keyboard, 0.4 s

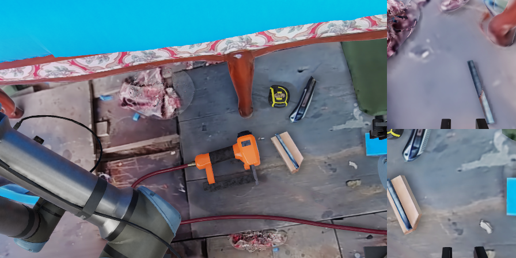R 286 1003 353, -35 93 15, 93 36 -3, 20. L -732 1089 392, -57 71 40, 55 -3 83, 23. Camera 1228, -16 92 37, 98 18 0

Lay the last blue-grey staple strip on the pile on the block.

R> x1 L> a25 f39 w29 k2 q4 l7
